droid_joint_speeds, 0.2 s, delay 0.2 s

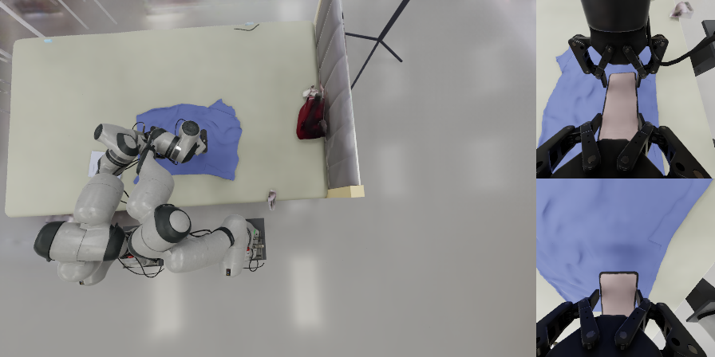R joints -98 -30 119 -127 71 129 62, 497 -19 131, 1 41 -91, -100 0 -1, 77. L joints -88 32 72 -129 -71 123 120, 498 58 150, 1 -42 -91, -100 0 -1, 77. Camera 183 -469 1315, 10 0 -100, -6 -100 -1

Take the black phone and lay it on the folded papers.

[0.19, 0.25, -0.34, -0.11, -0.35, -0.07, 0.05, 0.13, 0.05, -0.13, 0.16, -0.28, -0.10, 0.06, 0.24, 0.59]
